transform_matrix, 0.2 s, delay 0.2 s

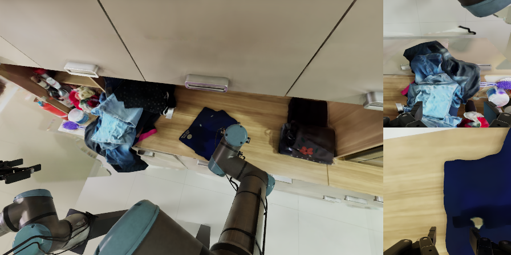R 613 -380 57, 33 -5 -94, 14 99 0, 52. L 263 359 334, 50 -4 -86, 3 100 -3, 88. Camera 306 -318 876, 35 19 -92, 22 -97 -12
right matrix: -0.932 0.145 0.333 0.613 0.135 0.989 -0.052 -0.380 -0.337 -0.003 -0.942 0.057; gripper: 0.052
left matrix: -0.865 0.029 0.500 0.263 0.008 0.999 -0.044 0.359 -0.501 -0.034 -0.865 0.334; gripper: 0.088

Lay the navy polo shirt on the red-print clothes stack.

right matrix: -0.932 0.145 0.332 0.615 0.135 0.989 -0.052 -0.381 -0.336 -0.003 -0.942 0.026
